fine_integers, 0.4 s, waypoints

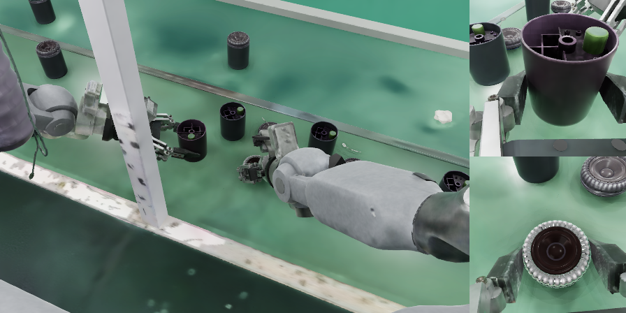R 620 -18 19, 52 47 -71, 67 -74 0, 61. L 582 109 75, 40 -85 -35, -91 -42 0, 61. Camera 21 -227 790, 60 26 -76, 40 -92 0
61986,-1770,1935,-24979,-9650,-10212,6110,58205,10927,7485,18307,-11694,12744,6050

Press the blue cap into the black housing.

60937,-197,9333,-24963,-9608,-10313,4831,58208,10924,7486,18301,-11694,12747,4790
